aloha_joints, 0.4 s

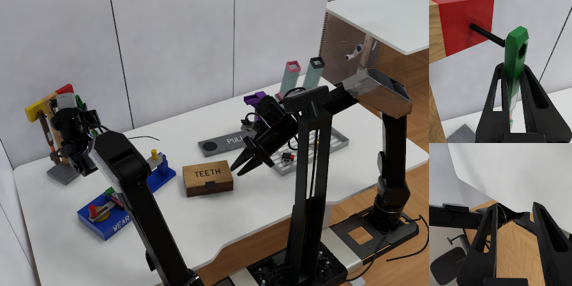R joints 57 102 -66 3 19 72, 198 63 130, 12 78 -61, -6 -61 -79, 33. L joints 15 120 -76 -47 -36 -9, 558 367 216, 93 -36 -1, -35 -93 13, 15. Camera -504 504 922, 68 -36 -65, -48 -88 -1
[0.255, 2.088, -1.322, -0.816, -0.622, -0.163, 0.15, 0.990, 1.786, -1.154, 0.051, 0.326, 1.249, 0.34]

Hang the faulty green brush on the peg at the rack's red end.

[0.263, 2.123, -1.389, -0.777, -0.635, -0.164, 0.00, 0.990, 1.786, -1.154, 0.051, 0.326, 1.249, 0.35]
